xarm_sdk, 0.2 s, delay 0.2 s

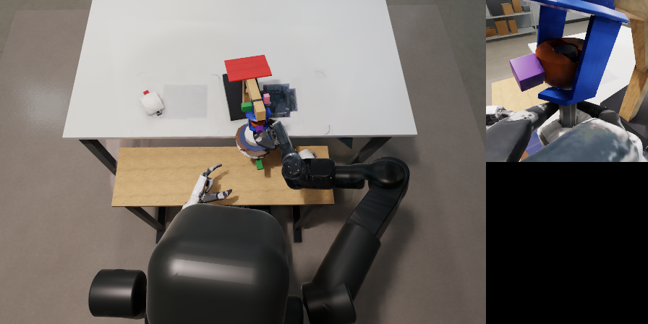R 488 -59 186, 35 87 -35, 92 -39 -4, 16, tips -2 94 167, 6 135 172, -6 102 117, -26 105 118, -44 107 116. L 374 36 30, 43 -90 -3, 90 43 4, 86, tips -7 56 180, -6 158 187, 9 98 122, 27 101 123, 45 104 119. Camera 12 -37 1085, 37 1 -93, 4 -100 0
right.set_servo_cartesian([487.8, -58.9, 185.5, -173.9, -69.5, 61.4])
right.set_gripper_position(147)
right.move_thumb(-1.6, 93.9, 166.8)
right.move_index(5.9, 134.7, 172.1)
right.move_middle(-6.4, 102.4, 117.5)
right.move_ring(-26.0, 104.9, 117.8)
right.move_little(-44.1, 107.3, 116.1)
left.set_servo_cartesian([373.7, 35.8, 29.7, 127.4, 87.1, 62.7])
left.set_gripper_position(790)
left.move_thumb(-6.7, 55.6, 180.0)
left.move_index(-5.7, 158.1, 186.9)
left.move_middle(9.4, 98.2, 121.7)
left.move_ring(26.6, 101.1, 123.5)
left.move_little(44.6, 104.2, 119.4)

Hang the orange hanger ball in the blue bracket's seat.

right.set_servo_cartesian([487.8, -59.1, 185.1, -174.2, -69.7, 61.7])
right.set_gripper_position(380)
right.move_thumb(-1.3, 87.3, 168.8)
right.move_index(5.9, 140.8, 173.9)
right.move_ring(-26.0, 104.9, 117.6)
right.move_little(-44.1, 107.3, 116.0)
left.set_servo_cartesian([373.7, 35.7, 29.6, 128.2, 87.1, 63.6])
left.set_gripper_position(829)
left.move_thumb(-6.6, 56.3, 180.2)
left.move_index(-5.7, 157.5, 187.0)
